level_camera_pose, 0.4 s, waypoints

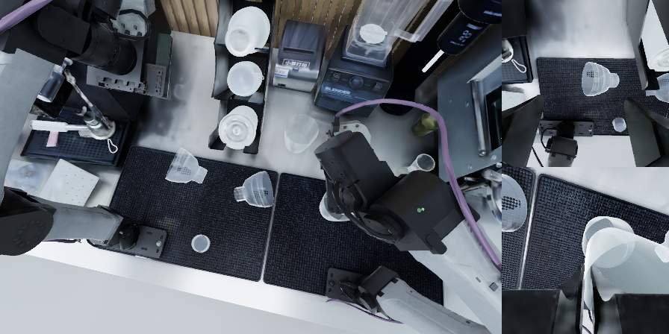R 175 538 126, 3 88 47, 99 -8 9, 6. L -204 440 309, 10 89 44, 98 -1 -21, 87. Camera 740, 0 95 32, 100 0 0
R544635282503588547599492509006 L449610327510589544598499479087

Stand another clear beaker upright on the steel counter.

R545633284501588547598489519000
